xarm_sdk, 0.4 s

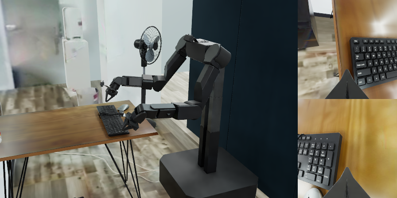R 596 -296 54, 59 32 -75, 10 -94 -33, 0. L 608 215 55, 57 -34 -74, -14 -94 33, 0. Camera 989 1687 795, -32 -88 -34, -94 34 0
right.set_servo_cartesian([595.9, -296.2, 54.4, -156.4, -35.5, -8.5])
right.set_gripper_position(0)
left.set_servo_cartesian([608.4, 215.5, 55.0, 156.3, -35.8, 6.0])
left.set_gripper_position(0)

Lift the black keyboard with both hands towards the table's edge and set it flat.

right.set_servo_cartesian([632.0, -284.5, 27.5, -156.6, -34.5, -7.8])
left.set_servo_cartesian([640.3, 205.1, 20.6, 156.8, -34.8, 6.1])
